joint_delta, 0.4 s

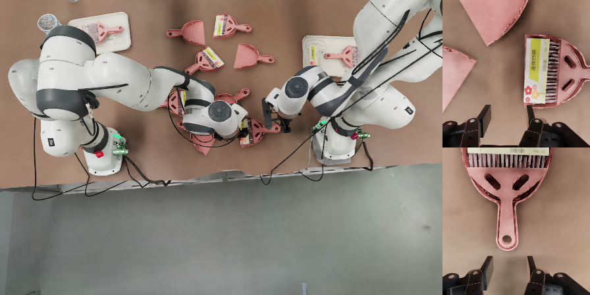R joints -48 36 117 -174 -51 137 28, 16 -276 77, -1 -9 -100, 100 4 -1, 48. L joints -86 19 -8 -129 8 157 -102, -38 -55 79, 0 -16 -99, 2 -99 16, 51. Camera -315 8 1161, 22 -1 -98, -7 -100 -1

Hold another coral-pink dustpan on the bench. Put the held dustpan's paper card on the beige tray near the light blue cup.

R509481504504496523524501 L500500500500500500500501
